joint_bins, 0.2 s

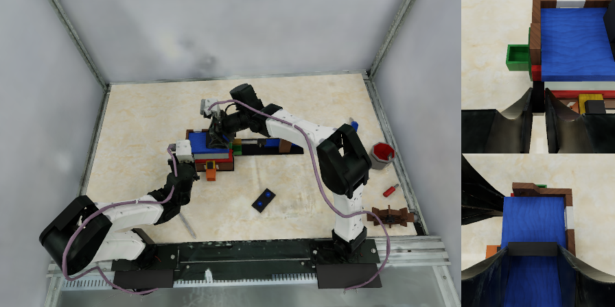R joints 39 112 87 -15 -42 -31, 339 97 161, 3 89 -45, 100 -2 1, 50. L joints -44 70 17 32 -41 -14, 296 172 106, 96 -1 -27, -1 -100 0, 12. Camera -194 7 963, 51 2 -86, -2 -100 -4

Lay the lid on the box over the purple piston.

128 128 128 128 128 127 27 128 128 128 128 128 128 0
